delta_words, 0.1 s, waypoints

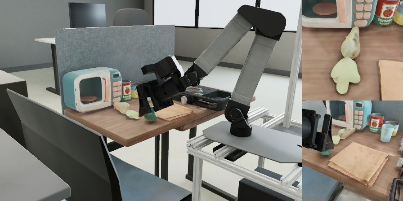R -7 343 971, -58 49 65, 73 -2 68, 71. Camera 379, 0 29 96, 100 0 0

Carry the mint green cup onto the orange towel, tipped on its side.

R right 5 up 44 away 2 tipleft 1 close 1
